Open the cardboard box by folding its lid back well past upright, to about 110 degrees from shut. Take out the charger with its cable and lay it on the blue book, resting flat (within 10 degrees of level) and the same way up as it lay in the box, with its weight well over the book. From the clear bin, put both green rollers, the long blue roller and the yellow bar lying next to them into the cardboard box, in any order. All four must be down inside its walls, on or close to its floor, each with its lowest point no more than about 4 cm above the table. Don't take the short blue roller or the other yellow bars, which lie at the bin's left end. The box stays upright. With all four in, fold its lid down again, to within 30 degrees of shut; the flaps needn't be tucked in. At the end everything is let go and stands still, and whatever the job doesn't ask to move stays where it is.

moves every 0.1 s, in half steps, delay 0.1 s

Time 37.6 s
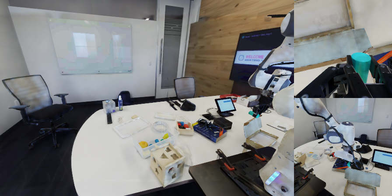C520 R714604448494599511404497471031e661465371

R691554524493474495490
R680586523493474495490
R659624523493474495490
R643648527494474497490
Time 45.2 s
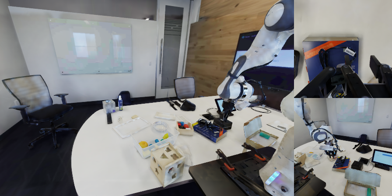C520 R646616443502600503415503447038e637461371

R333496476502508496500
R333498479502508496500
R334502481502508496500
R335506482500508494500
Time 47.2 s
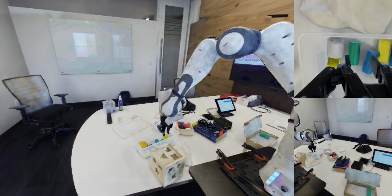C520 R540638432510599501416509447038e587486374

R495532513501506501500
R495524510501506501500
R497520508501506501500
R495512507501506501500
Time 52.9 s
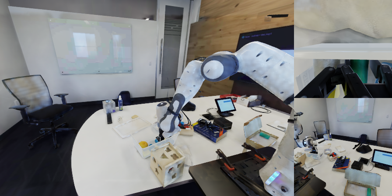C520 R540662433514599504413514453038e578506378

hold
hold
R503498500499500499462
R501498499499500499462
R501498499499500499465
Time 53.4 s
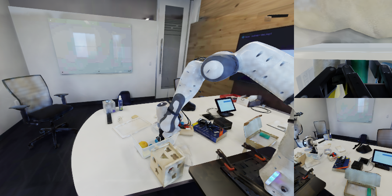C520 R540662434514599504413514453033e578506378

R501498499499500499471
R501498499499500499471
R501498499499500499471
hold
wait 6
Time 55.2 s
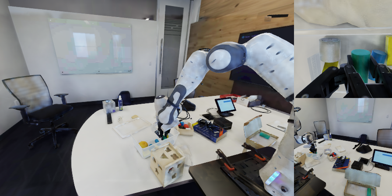C520 R537646434515599503413514453030e582495374

R586332487500500503490
R646384492
R684426492497496506490
R701456493495496507490
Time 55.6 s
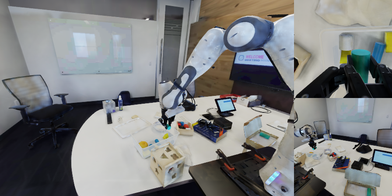C520 R546623435515599504412515454030e592478369

R701470496498494510490
R695472498499494511490
R688468499501492510490
R683464502502492511490
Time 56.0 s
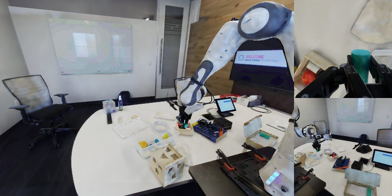C520 R578620437515599500412513454030e606468369

R680462505502492511490
R678462506502494511490
R678462509504494510490
R678462512505494512490
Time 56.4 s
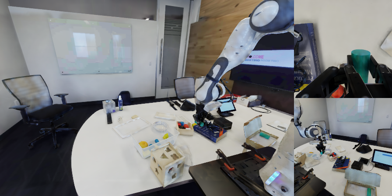C520 R607618438513599498412511453030e619463369

R676464513507494510490
R678464514507494510490
R676466516507494510490
R675466517507494510490
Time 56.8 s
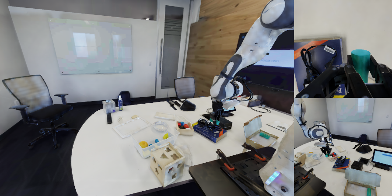C520 R636614439511599497412508452030e631460368

R675466520505496509490
R674468523505496509490
R676468527505496509490
R678468530504496507490
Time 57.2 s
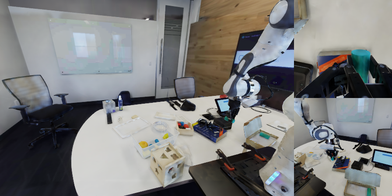C520 R664611440508600497413506452030e640459367

R681470533504496507490
R684476533503496506490
R685482537503496506490
R688488537501496504490
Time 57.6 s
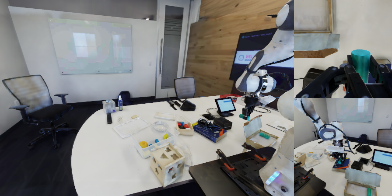C520 R691606441506600497413504452030e649460368

R691492540501496504490
R690512543501494504490
R690532543503494506490
R680570544503494506490
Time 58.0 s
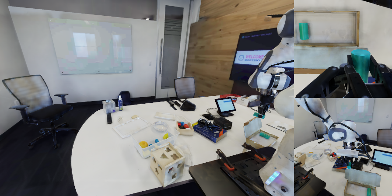C520 R719603442504600496413502451030e658465373

R669602546503496506490
R632632545504496504490
R600650545504496504490
R560660540506496503490
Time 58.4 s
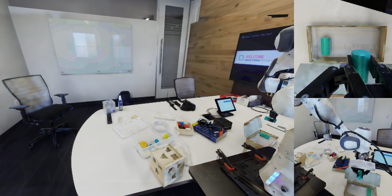C520 R742614443503600494413499451030e670478382

R536662540507496502490
R524650538508496500490
R518638535510496499490
R518616532513498499490
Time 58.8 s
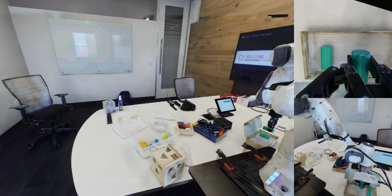C520 R746636444501600491413497450030e678494390

R521596529513498499490
R520576528513498499490
R520564528513498499490
R517552528513498499490
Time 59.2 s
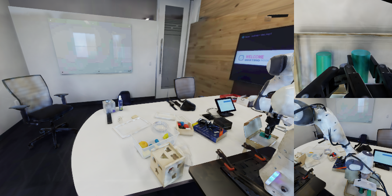C520 R747650444501600491414497450030e681504393

R516546526513500499490
R513538523511500498490
R513534523510500499490
R512524522510500499490
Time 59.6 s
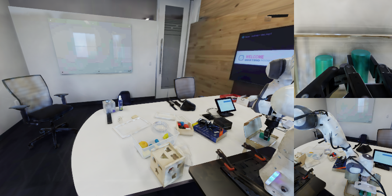C520 R747655444501600492414497449030e683509394

R510518523511500501490
R510514520511500501490
R510510520511500501490
R509510519510500499490
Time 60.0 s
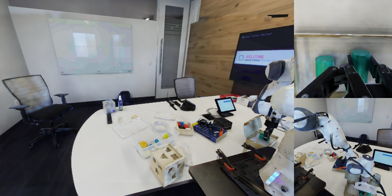C520 R748657445501600492414497449030e683510394

R506510519510500499490
R506510519510500499490
R506512519510500499490
R506512519510500499490
R506512519510500499490
R506510519510500499490
R506510519510500499490
R506510516508498500490
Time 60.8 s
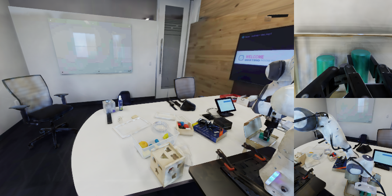C520 R748657445501600493414498450030e683511394

R506508513508498500490
R506508513508498500490
R507508510508500500490
R507506510507500499490
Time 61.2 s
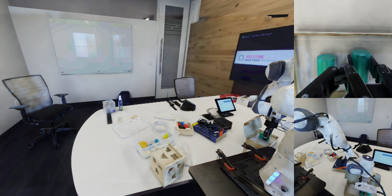C520 R748657446501600493414498449030e683511394

R505506512507500499490
R505506512507498499490
R505506512507498499490
R505506512507498499490
R505506512507500499490
R505506512507500499490
R504506507
R503506506
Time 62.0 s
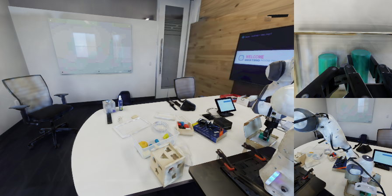C520 R748657446502600495414499450030e684511394

R503506506
R503504506
R503504506
R503504506
R503504506
R503504506
R504504504
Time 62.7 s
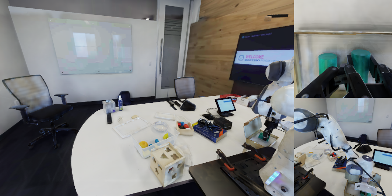C520 R749658447502600496414499450030e684511394

R503502503
hold
hold
hold
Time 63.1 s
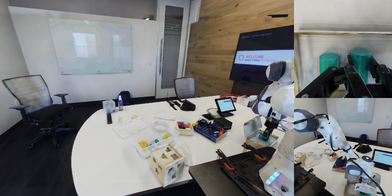C520 R749658447502600497414500449030e684512393

hold
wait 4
R500502500499500501514
R500502500499500501514
R499502499499500501514
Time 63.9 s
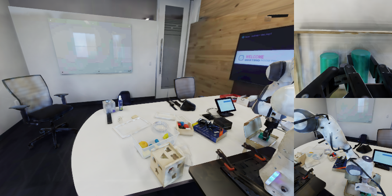C520 R749658447502600497414500449033e684512394

R499500499499500501508
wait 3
R499500496
R499500496
R499500496
R497500497
hold
hold
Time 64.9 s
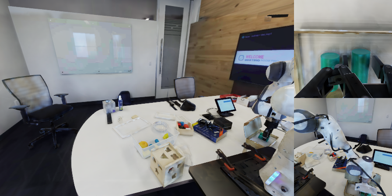C520 R749658447502600497414500449044e684512394

R496476496
R495452494
R494410497
R493374495
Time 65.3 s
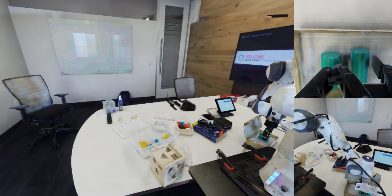C520 R749657448501600497414500449044e684510393

R468340491
R443320484
R396328475496500498500
R359344466496502498500
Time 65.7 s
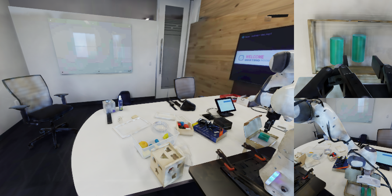C520 R748638452500600499414500449044e680498390

R331362456493506498500
R320374450493506498500
R317388447494508497500
R316398446497508497500
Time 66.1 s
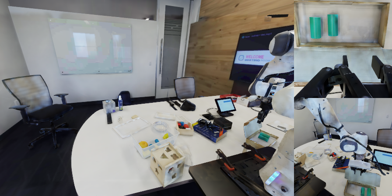C520 R726619453500600499413499450044e667479385

R314416447497508497500
R313432448499508496500
R313456451500508494500
R314474456502506493500
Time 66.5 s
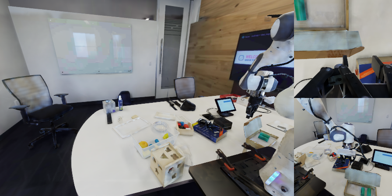C520 R699609450498600497412497452044e654466376

R317490458503506494500
R318500463503506494500
R319504467504508496500
R322506470506508495500
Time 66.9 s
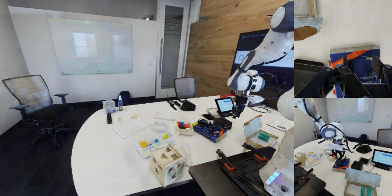C520 R670609447499600496411497454044e645461370

R322506473506508495500
R323506474506506495500
R323506474506506495500
R326506477506506497500
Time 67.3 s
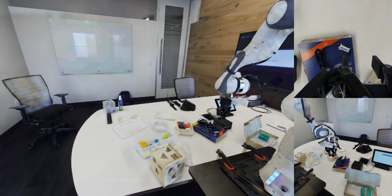C520 R642611445499600496410497456044e637460369

R327508479506506497500
R328510480506508497500
R329516485506508497500
R328520489506508495500
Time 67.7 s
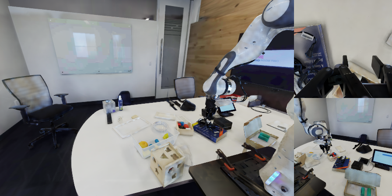C520 R614612442499600496409497458044e628460369

R328524494506506495500
R326526499504506496500
R324528500506506497500
R324528503504506496500
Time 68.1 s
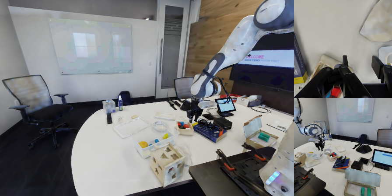C520 R586615439499600497408498460044e618463370

R326528501504508496500
R324528500502508496500
R324528500502506496500
R323530501502506496500
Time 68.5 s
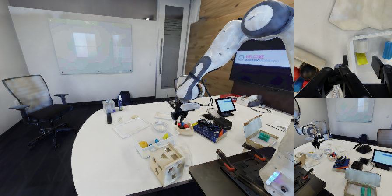C520 R558618438498600499407497462044e607469372

R334542505503506494500
R345556505503508494500
R383580508503506494500
R417596510503504494500
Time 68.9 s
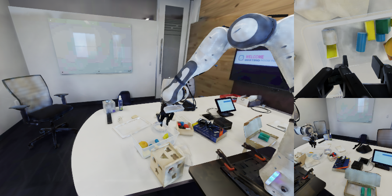C520 R533622436497600498407497464044e595479374

R457600512503502494500
R481592515503502494500
R491574517504502496500
R492558515506502497500
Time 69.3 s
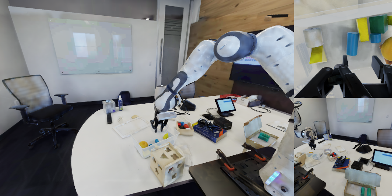C520 R526635436499600497406498465044e588490377

R494544514507502499500
R497536511507502499500
R498528510507502499500
R500524508506502497500
